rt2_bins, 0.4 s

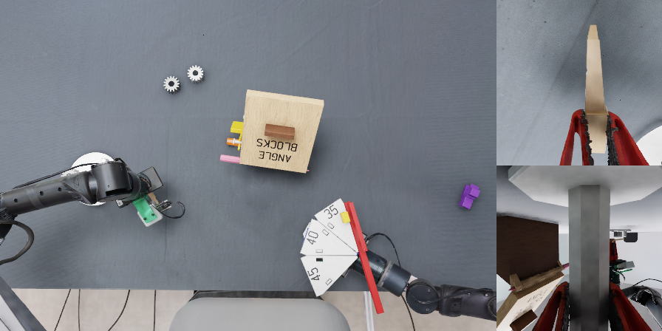R 209 -168 79, 50 80 -33, -85 53 0, 24. L 338 260 58, 0 0 -100, -46 89 0, 15. Camera 279 0 995, 11 1 -99, -2 -100 -1

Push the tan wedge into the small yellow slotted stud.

0 128 126 125 127 128 128 131 128 128 128 127 128 126 255
